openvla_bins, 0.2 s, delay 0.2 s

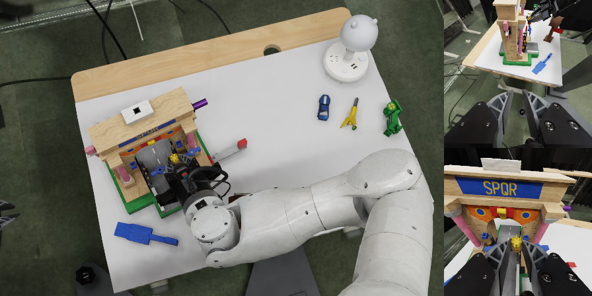R -99 31 1095, -39 -54 75, 87 -48 11, 17. L -433 132 1019, 55 -4 84, 49 83 -28, 17. Camera 1230, 0 -32 -95

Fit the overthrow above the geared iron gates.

121 122 131 130 127 130 0 128 128 128 128 128 128 57
